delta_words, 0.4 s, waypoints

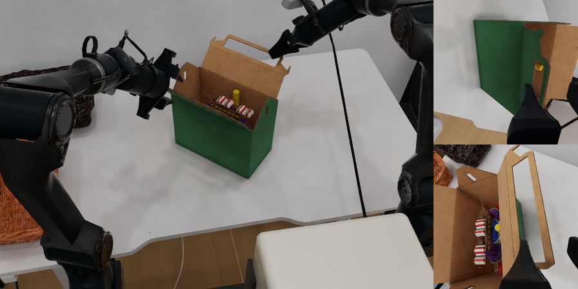R 152 732 902, -69 72 10, 50 38 78, 44. L -94 701 732, 36 76 54, 40 -65 64, 42. Camera 989, 0 77 64, 100 0 0

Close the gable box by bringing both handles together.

R left 16 down 13 away 4 tipaway 0 close 37 L right 5 down 18 away 11 tipaway 2 ccw 1 tipright 1 close 42
